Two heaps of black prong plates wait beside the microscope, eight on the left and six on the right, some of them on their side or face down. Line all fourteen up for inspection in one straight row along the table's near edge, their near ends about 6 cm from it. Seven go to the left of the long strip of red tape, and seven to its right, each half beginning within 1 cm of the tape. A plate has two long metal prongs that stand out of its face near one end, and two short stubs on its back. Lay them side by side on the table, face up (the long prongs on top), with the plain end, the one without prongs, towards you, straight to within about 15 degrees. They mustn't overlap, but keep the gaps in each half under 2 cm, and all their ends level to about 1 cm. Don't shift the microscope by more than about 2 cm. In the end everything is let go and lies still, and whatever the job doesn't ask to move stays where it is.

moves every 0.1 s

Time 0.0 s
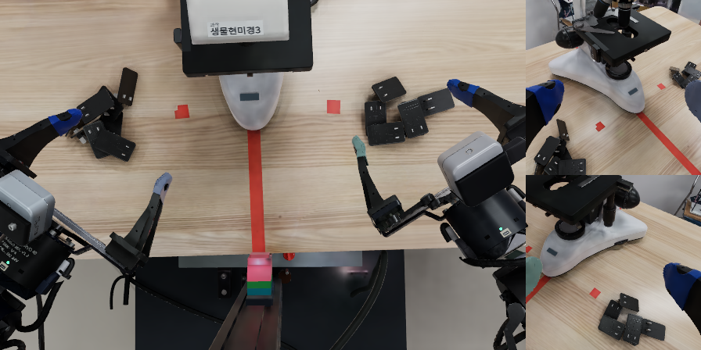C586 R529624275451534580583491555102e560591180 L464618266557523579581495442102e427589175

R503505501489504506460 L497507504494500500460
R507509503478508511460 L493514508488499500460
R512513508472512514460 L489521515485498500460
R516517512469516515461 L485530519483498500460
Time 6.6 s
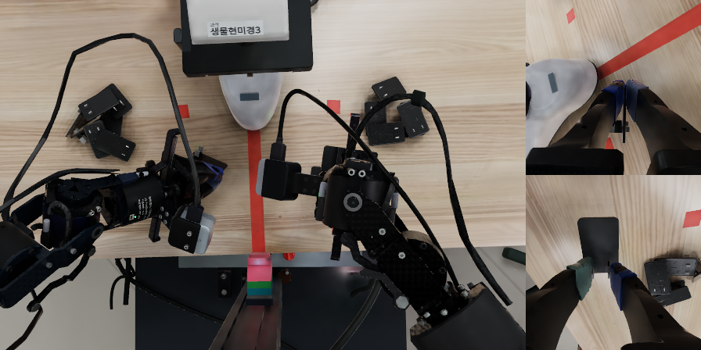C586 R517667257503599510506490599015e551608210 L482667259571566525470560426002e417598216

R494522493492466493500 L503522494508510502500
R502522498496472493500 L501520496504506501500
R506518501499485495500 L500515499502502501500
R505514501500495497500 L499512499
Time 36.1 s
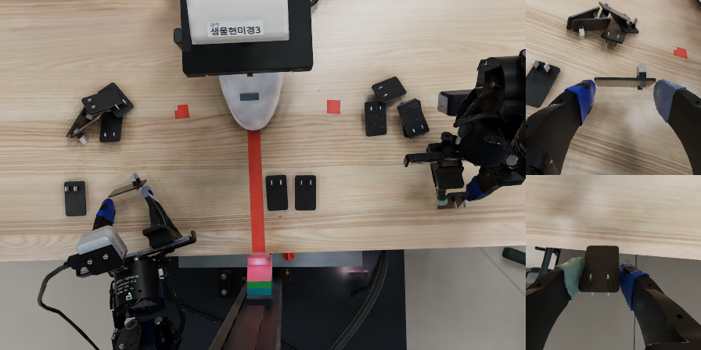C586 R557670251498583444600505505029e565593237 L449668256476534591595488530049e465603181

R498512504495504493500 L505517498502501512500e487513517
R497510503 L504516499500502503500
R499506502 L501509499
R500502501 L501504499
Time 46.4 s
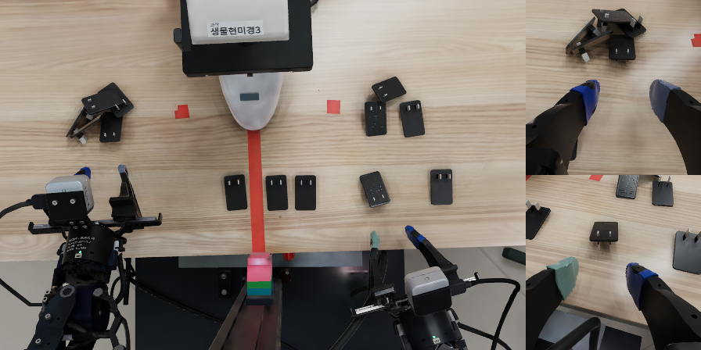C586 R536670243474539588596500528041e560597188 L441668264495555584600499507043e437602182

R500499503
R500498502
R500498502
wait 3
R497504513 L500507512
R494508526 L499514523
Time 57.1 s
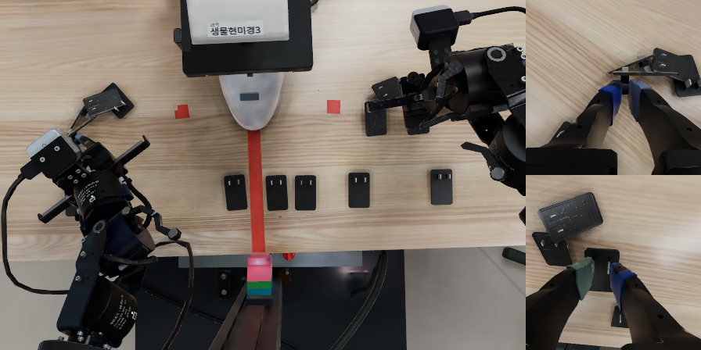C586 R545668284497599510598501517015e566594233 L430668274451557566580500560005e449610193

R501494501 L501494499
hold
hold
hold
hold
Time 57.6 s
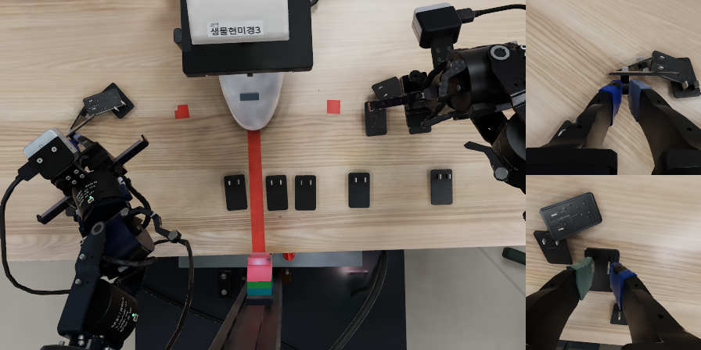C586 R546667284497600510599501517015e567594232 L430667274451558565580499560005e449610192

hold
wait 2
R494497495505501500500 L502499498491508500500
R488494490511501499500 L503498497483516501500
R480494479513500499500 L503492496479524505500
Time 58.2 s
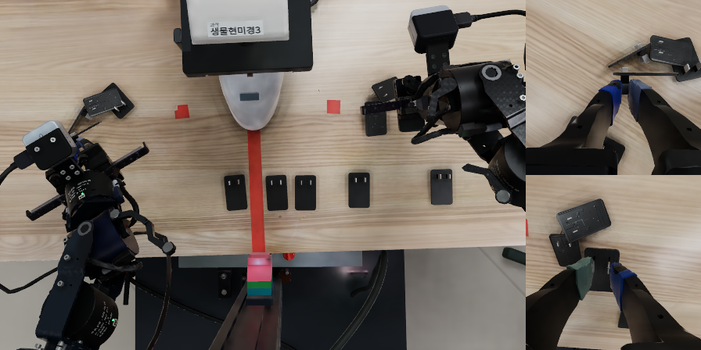C586 R542664284498598521599499515015e569594229 L431668272461569561588508547005e442608192

R475494473514500499500 L508491494476529507500e467490502
R470497469511500500500 L509489493477531509500e474491504
R467500467506500500500 L509490491478530509500
R468503469500500500500e487515481 L508492491479532512500
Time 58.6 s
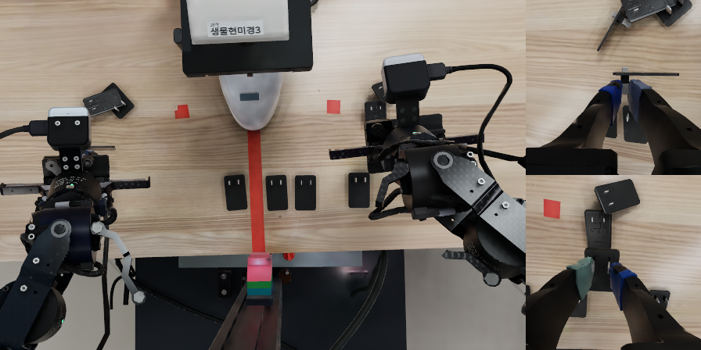C586 R533662274501593536599494512015e570595220 L435665267476586546596528498005e429604195

R466506470495499502500e482518485 L510493493481534512500
R469510473491501503500 L510496491481534511500
R473511477489501502500 L508498491481533512500
R478513482488500501500 L508500491481533513500
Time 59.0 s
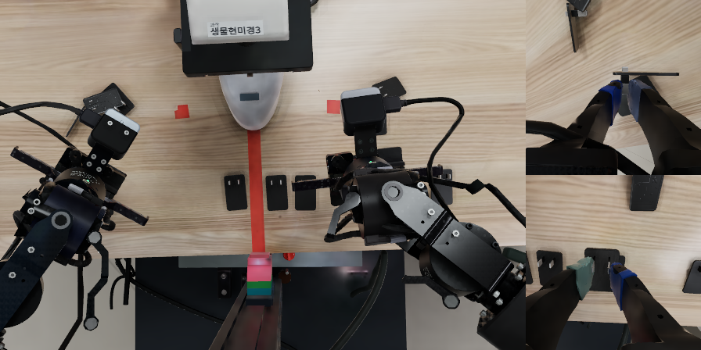C586 R523665263500597523599497512015e564601217 L440665262481594529577533445005e422601203

R480514486489501501500 L508502492481533513500
R487515491492501500500e478514496 L507505492481533513500
R489517493494500500500e477513492 L506507492480532514500
R493517493496501501500 L505511491479530515500
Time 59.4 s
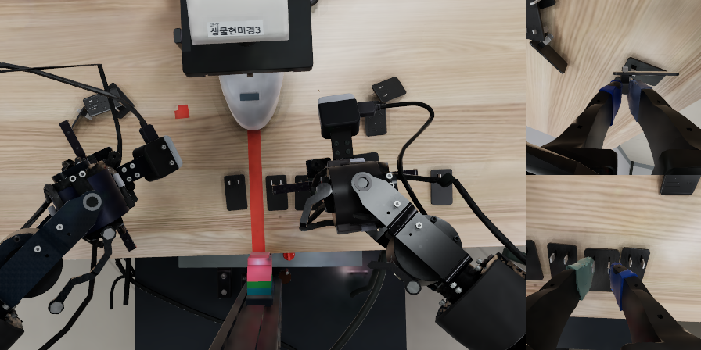C586 R518671260500599514599498512015e557606216 L442667257472595512536522409005e422602212

R496515494 L506513493478529515500
R499512497 L502515495482523514500
R499510498e485507489 L500516499487516512500
R498506497e485507487 L498515498492508507500e507499520
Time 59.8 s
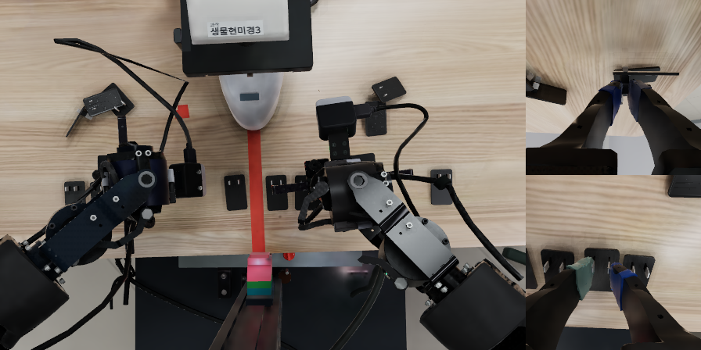C586 R518674261501599514599498512015e553607214 L444672255460591500505502400005e429606220

R497504494 L498513500497502502500e500496517
R498503494 L495506502
R500502497 L495502500
R499502498 L497501500
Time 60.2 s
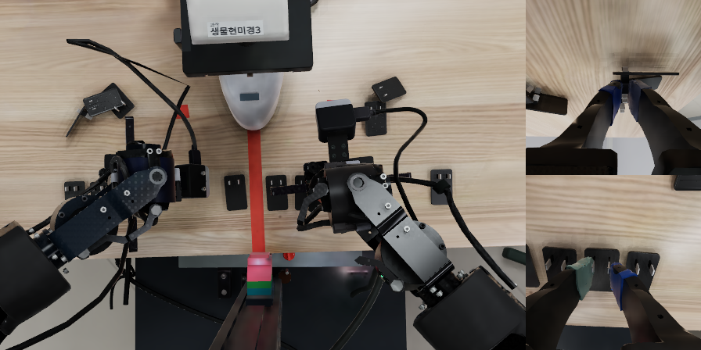C586 R518675260500599513599499511015e552608212 L444675255459591499504500400005e429605224

R499502498 L497501500
R499501498 L497501500
L498500500
hold
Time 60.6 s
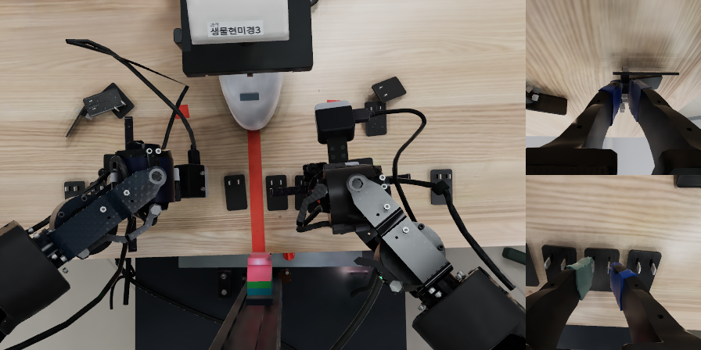C586 R518675259500599513599499511015e552608212 L444675255459591499504500400006e429605224

hold
hold
R500502500500500500514 L499501500500500501514
R500503500500500500513 L499502500500500501514
R500496500500500500508 L500501500500500500508
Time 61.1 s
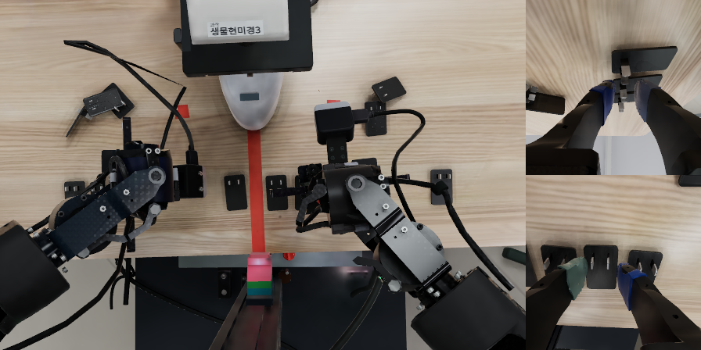C586 R518675259500599512599499512026e551608212 L443675255458591498504500400018e428604224

R500488499e494502492 Le496494509
R503481504506500500500e497500483 L504489502504498499500e492492509
R504478507511501501500 L505477505507496500500
R511481513517500501500 L503476511521489496500
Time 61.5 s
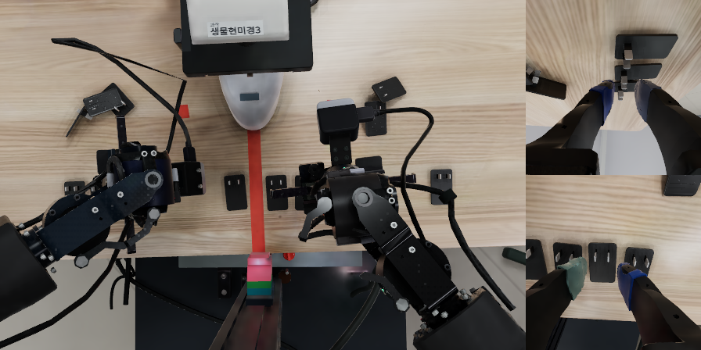C586 R518668262498597523599499512027e551608207 L444670257458590504511510401018e425602225

R521485520522500500500 L497480517534483493500
R528490523514500500516e505495486 L485485519534477490500
R529493525505500500516e503499501 L484488522531475486500
R527494527496502500509 L477489527520469487500
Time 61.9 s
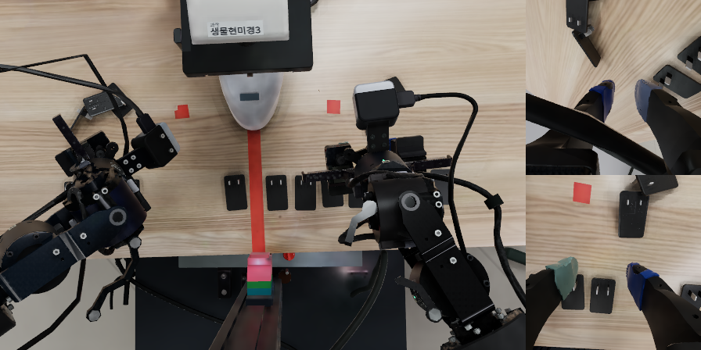C586 R527665271497593537599499512042e554606204 L438664266462587531547546425018e419599218

R522496524489501501500 L477492526508464485500
R518494523490501500500 L481493524504468489500
R515495520492501499500 L486496517503475493500
R507497512496500500500 L496500506501488495500
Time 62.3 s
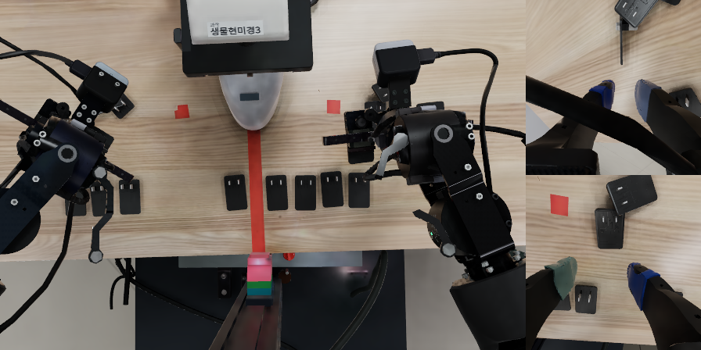C586 R532664277497597523599500512043e555607214 L431662273464591522577542452018e419599219

R504497507 L498500502500496499500
R502498502
R502499501
R502499501
R502499501
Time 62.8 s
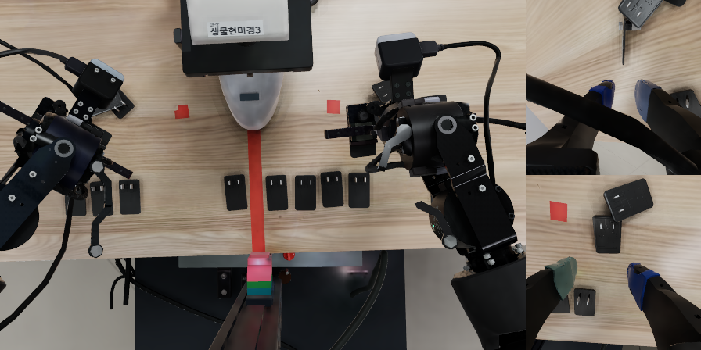C586 R533664278497597523599500512043e555606216 L431662273465591521578541454018e419599219

hold
hold
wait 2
R501513503 L497510504499500498500
R502526506 L494520508498499497500
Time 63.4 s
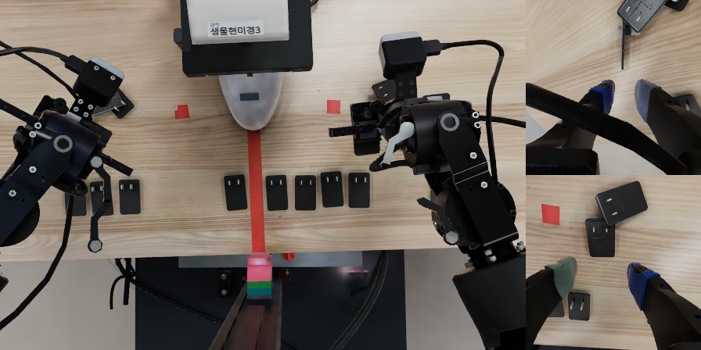C586 R535667279498597523599499511043e555607216 L430665275466592521579540454018e420600220

R500530505 L491523507498499498500
R496526505 L492521505
R495519504 L494516502
R496514503 L496512501
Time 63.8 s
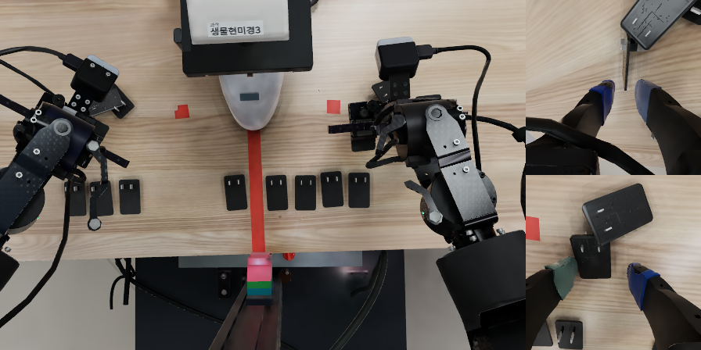C586 R535676281498597523599500510043e551608219 L427672277467592519581538455018e423601222

R497507503501499500494 L498506501499500501492
R497503500500499500494 L500502500499501501492
R497500501500500500484 L502500500500501500486
R497500501500500500487 L501500499500501500489
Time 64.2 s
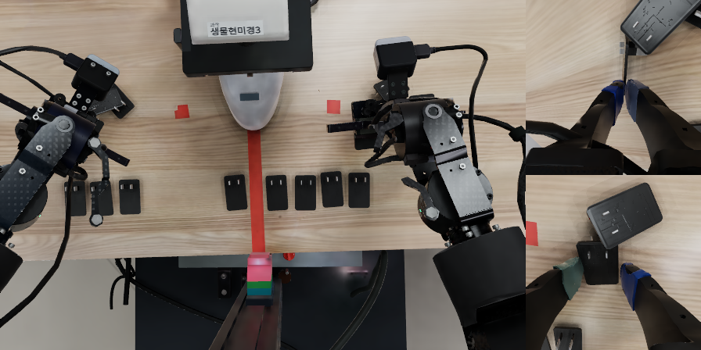C586 R535677281498597523599500511031e551608219 L427673277467592519581538455002e423601222

R497494494500499500493 L497492499
R497489488 L494485499
R498482489 L495478500
R501479491 L498475500
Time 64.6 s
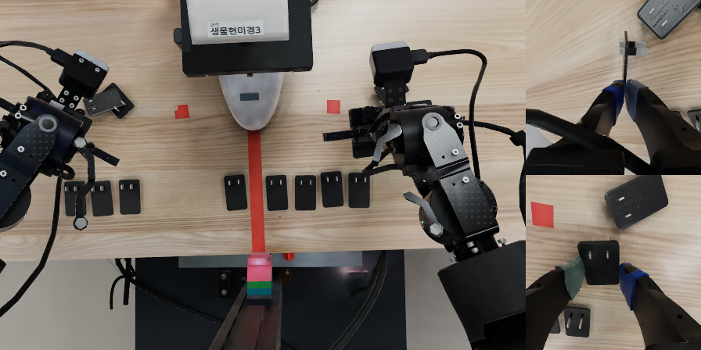C586 R533672278497597522599500512029e552607217 L425667277466592518580539455001e420599222

R501485497501500500506 L501484500
R501495500 L501495500
R501500498
hold
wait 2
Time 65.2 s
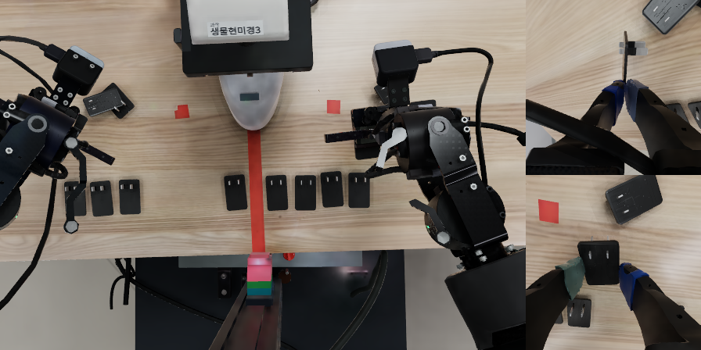C586 R533669278497597523599500512029e554607216 L425664277466592519580539455001e419598221

hold
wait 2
R506498497498487498500 L511495494502495489500
R512496493496474497500 L521491489505491479500
R526492489496464495500 L531486483506489474500
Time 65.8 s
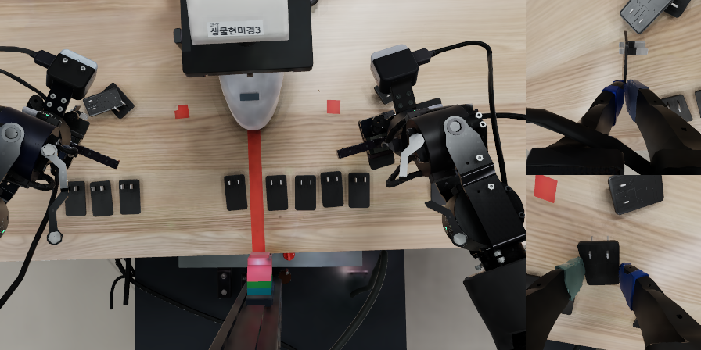C586 R536668275493598518593500536029e559604216 L432662274484597521590523463001e417597216

R533489486496459496500 L541484476505488472500
R541490484496458496500 L546488473504488471500
R542492482497458497500 L547493472502488472500
R543496480497458498500 L546501471500488472500
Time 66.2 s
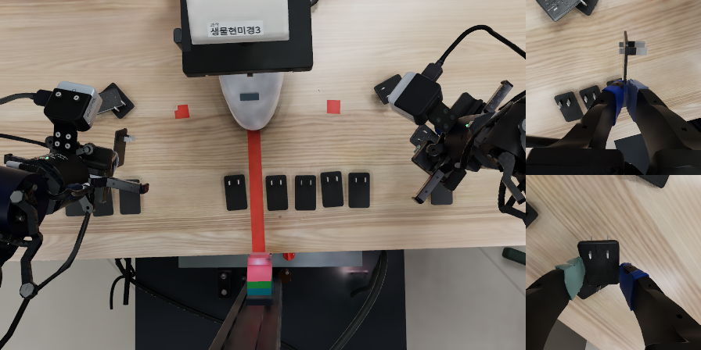C586 R549664270486599510554499584029e573593217 L451658264520594527597485481001e416596203

R546499477497458498500 L548506472499488471500
R545504476497459499500 L545514472497489472500
R550504478497458499500 L541519474496490474500
R548508481499455501500 L531525477494491477500
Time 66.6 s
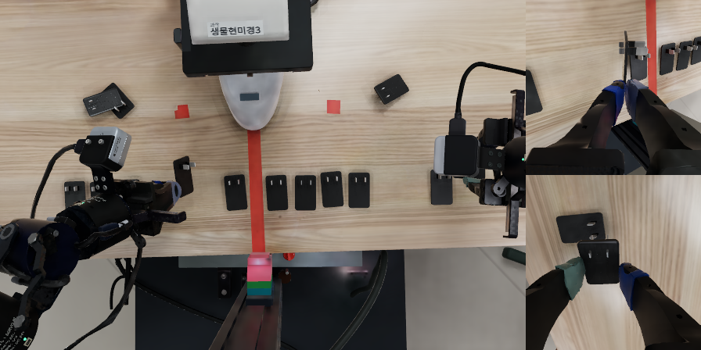C586 R563667261481598499499501600029e581578223 L470662255552579532585447494001e422599193

R547512481499454502500 L526527481494492479500
R535517485499464503500 L515527488495494484500
R520520491499474503500 L509527490495496488500
R502519499500487503500 L502522497498498495500
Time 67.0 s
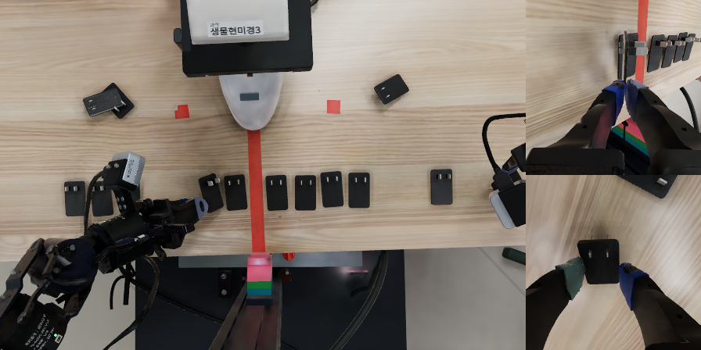C586 R576673256480598490453499589029e580579227 L476671251566568532571430503001e428603192

R498516501499497501500 L501517499
R498508501e494513498 L501509500
R499503500e497508496 L501505500
R498502500 L501504499
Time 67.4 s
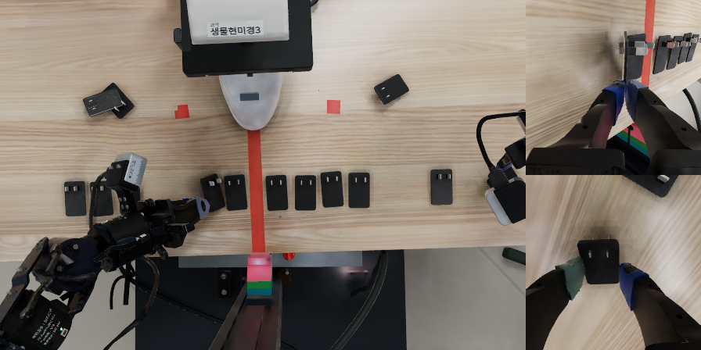C586 R576676257480598490452499588029e578582228 L476673251567566533570428502001e429604193

R499502498 L501504499
R498501498 L501504499
R498501498 L501504499
L501504499
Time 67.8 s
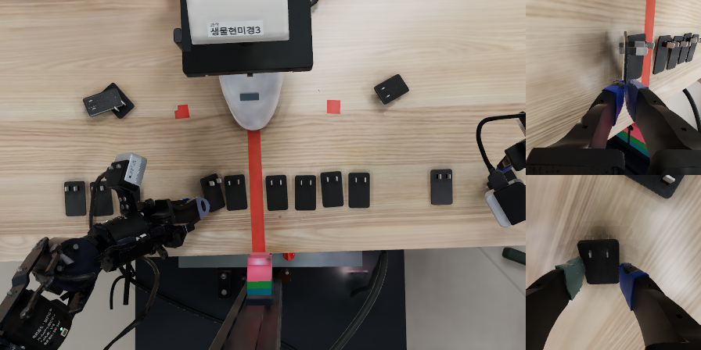C586 R576676256480597490452499588029e578583228 L476673251567566533570428502001e429604193

L501504499
L501504499
L501504499
L501504499
L501504499
L501504499
R500501500500500500514 L501506499499499501514
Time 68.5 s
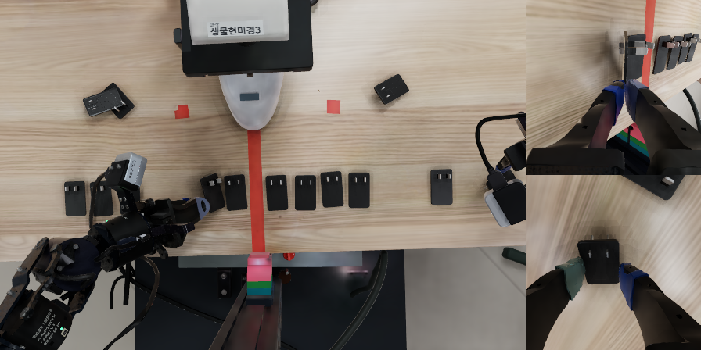C586 R575676256480597490452499588032e578583228 L476673251567567533570429502003e429604193

R500502500500500499512 L501508499499499501513
R501493501500502498507 L497501496499500501508
R504484501501505497500 L493493496
R503484502505519492500 L486487501502505505500
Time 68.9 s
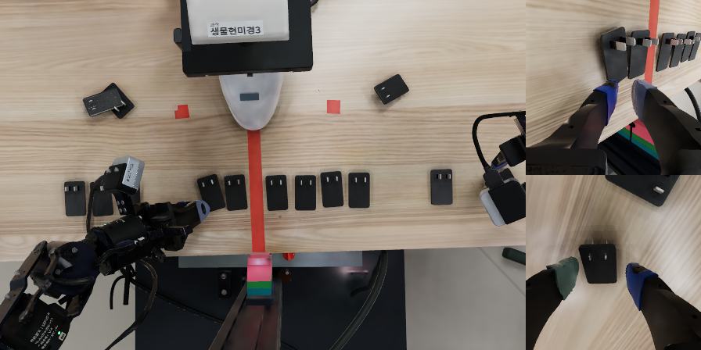C586 R575674257483598493460500591041e579581226 L474673249566568532571430502012e428603193

R505489500507533487500 L481485506505510510500
R498494493509536489500 L478485518508513514500
R497496491511535490500 L478488524508514515500
R496497490513535492500 L478489530508514514500
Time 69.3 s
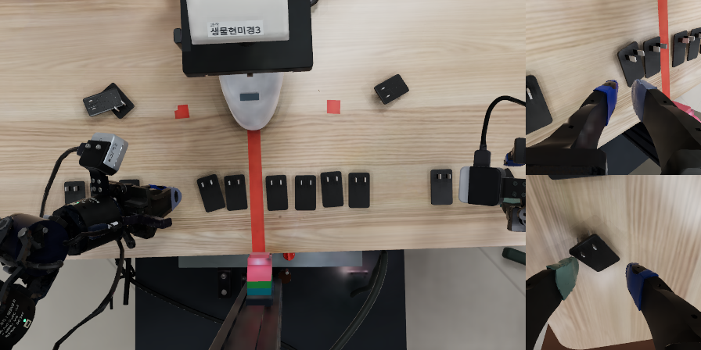C586 R574671258499599515511486598041e583577216 L465668256557577527582445483012e422600197

R496498490515536494500 L478491530507514514500
R495499490515536496500 L479492530506515513509
R495499490516535497500e495510480 L479493531505516513509
R492499492517535499500e491516478 L477495532505515514505
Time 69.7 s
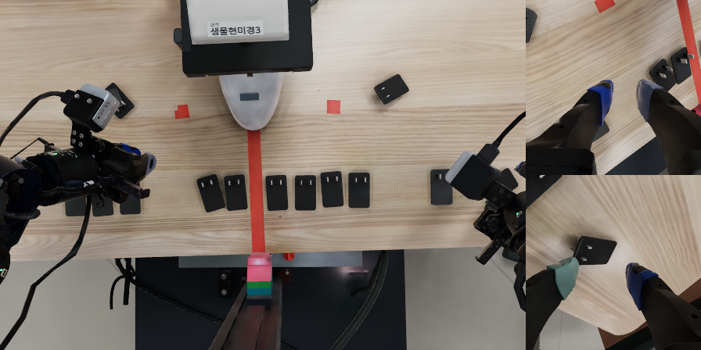C586 R574669257519592535556461573041e582578209 L457664267547585521584463461020e419599207

R489502489518536502500 L477495531504515513500
R490502490519536504500 L478496531503516513500
R490501491519536505500 L477497531503517514500
R490501493520536505500 L480497528502516513500
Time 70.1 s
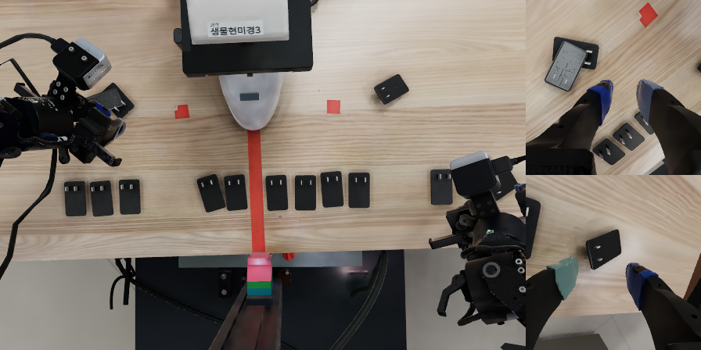C586 R572669255536581546584450522041e574587200 L447663278535593515578481440021e418598219

R489501494521536506500e456533462 L484498524501515511500
R490502493521535507500e434537454 L490499517501512509500
R494504488521538507500 L493500511500510508500
R494505486521538507500 L497501504500506504500
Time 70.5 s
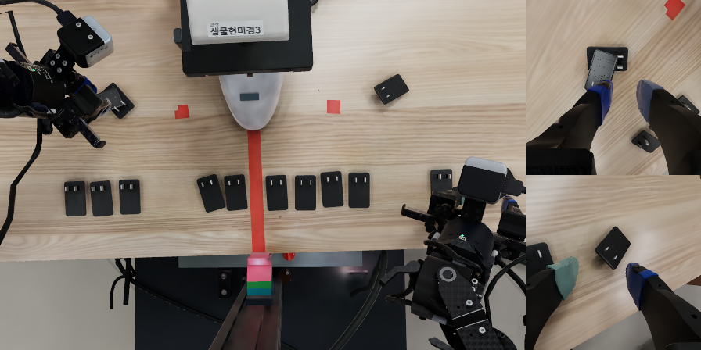C586 R569668255552569550585461465041e552599186 L443662284526596511568490428021e419597227

R493503489523537507500 L499501502
R494503490524535507500 Le495493504
R494504492525533506500 Le494492505
R495503496522524504500e455504513 L497500500
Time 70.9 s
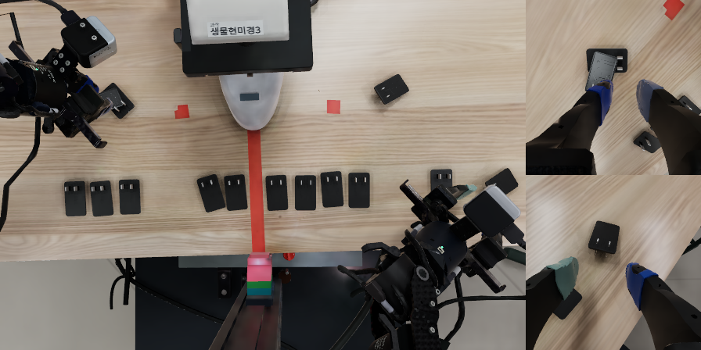C586 R568668252568558545562488422041e528604185 L443662284526596511567490427021e418595228

R495503498519517503500
R499502498510510502500
R500502500502503501500
hold
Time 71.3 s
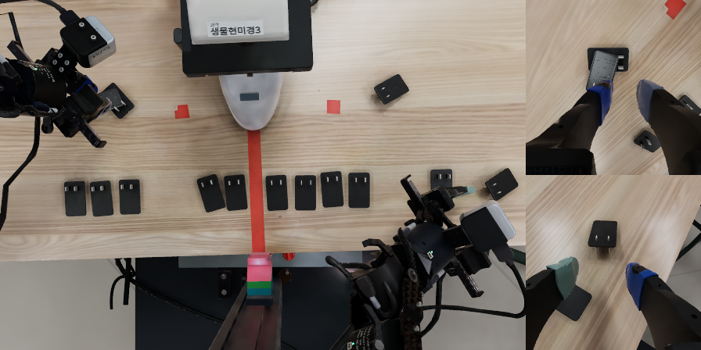C586 R567668251572554544552500415041e523604187 L443662284525596511567490427021e418595228

hold
hold
hold
hold
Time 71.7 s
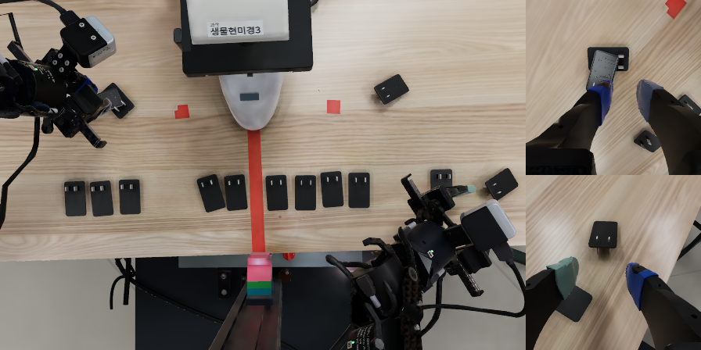C586 R567668251572554544552500415041e523605188 L443662284525596511567490427021e418595227

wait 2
R510507506500501500500 L504500496508502503500
R520514512500502500500 L509500493516505505500
R524514514 L520502481522508506500
R523511514500501498500 L526501477527507506500
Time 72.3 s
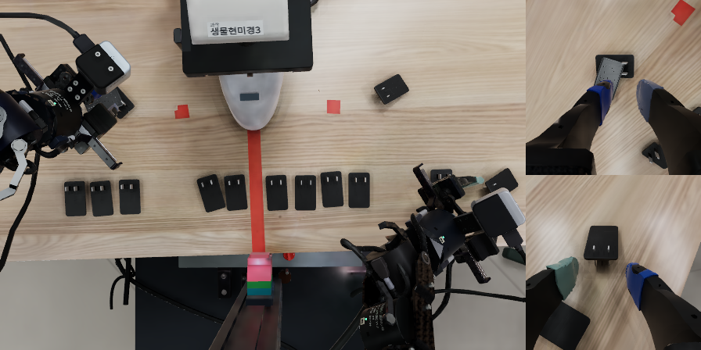C586 R573674255572555542550500413041e526608193 L446662283517592536564518425021e415595219

R518508510 L533501469524508507500
R514505509e514504510 L536501466521509509500
R508502504e512502504 L539500465510510509500
R504499503 L541501463499509510500
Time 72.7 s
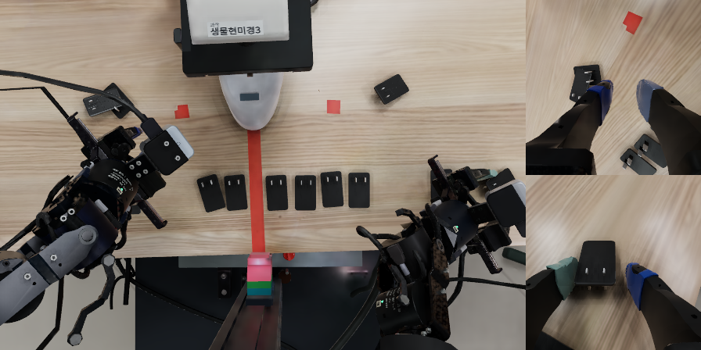C586 R577676257573554541548500413041e530609197 L458663270507584554549544425021e417597210

R501499501500499500484 L537499469489509510500
R501499500500499500484 L536500470480510509500
R501490501500499499491 L529497479478510508500
R501481501 L526497482476509507500
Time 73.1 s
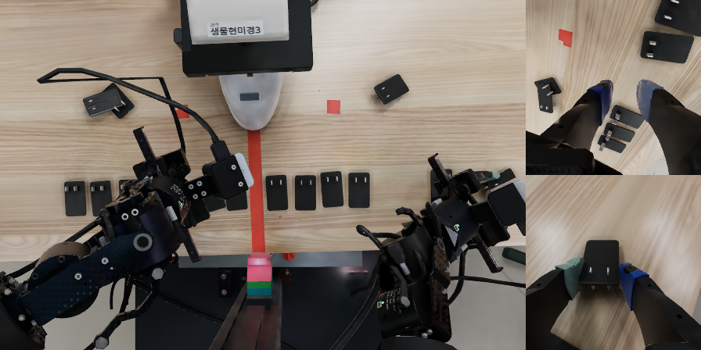C586 R577674257573554541548501413029e530609196 L471663258502597526533524409021e425604215

R501475500 L517498489482508507500
R500474498 L511500494487507505500
R500484499500499500506 L504501496493503503500
R501494499
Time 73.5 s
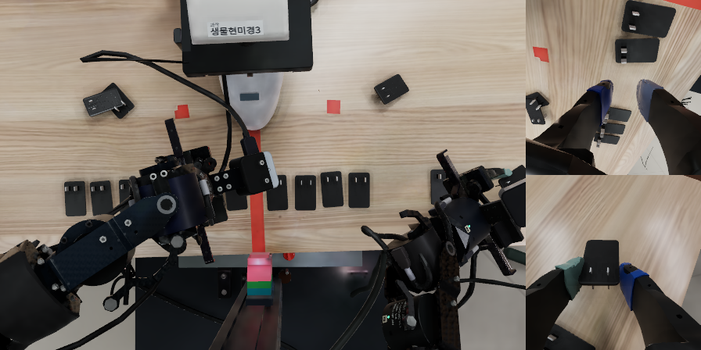C586 R577666257573554542549501413029e531607191 L475663255498599510526510404021e431607221

hold
hold
hold
hold
R496500497496493509500 L500513501500499501500
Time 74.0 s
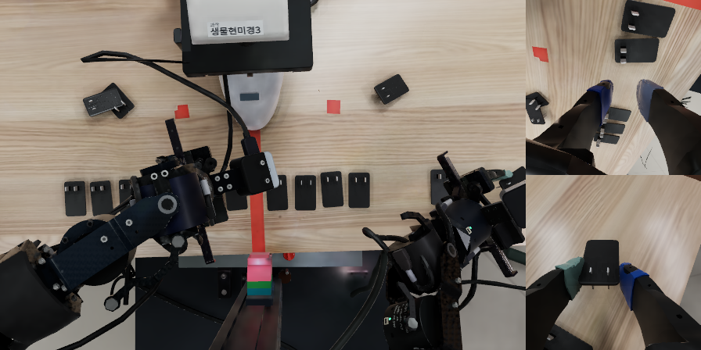C586 R576667257570557542550501414029e533606190 L475664256498599510526510404021e431607221

R492500494492485519500 L500527502500498501500
R487494486485479522500 L499529501
R480493480480475522500e540475475 L497526500
R474492483476473520500e537480489 L498520500
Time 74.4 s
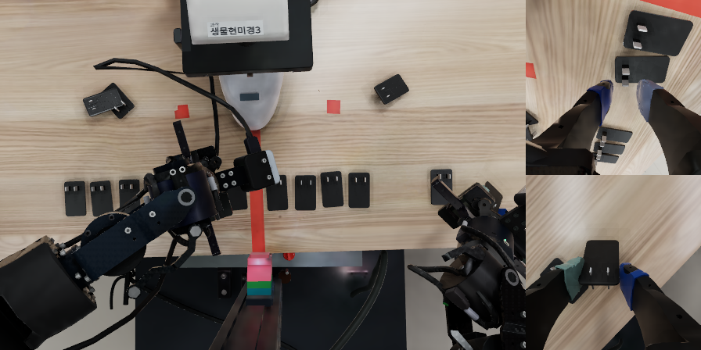C586 R567667251533586538573502432029e548599182 L475674257497599510527510404021e434608221

R475493485474474518500 L498515500
R476493495474473515500 L500507500500499500493
R475494502472473514500 L500502500500499500493
R476495513471474513500e525513557 L501500501500500500488
